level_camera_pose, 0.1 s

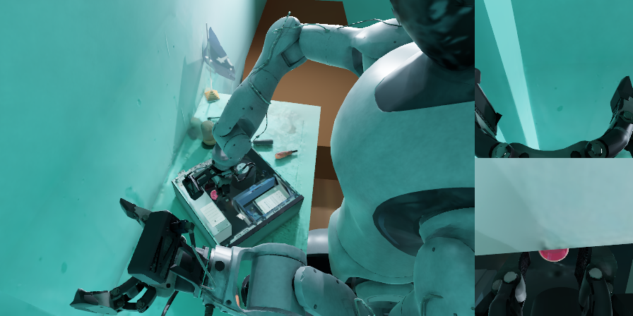R -71 830 503, -22 96 -14, -51 1 86, 49. L -185 378 148, -97 -17 16, 16 0 99, 121. Camera 857, 0 79 62, 100 0 0
R482708376478596486449501586049 L454595287403483516516500599121

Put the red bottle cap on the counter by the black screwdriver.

R482708376478596486449501586050
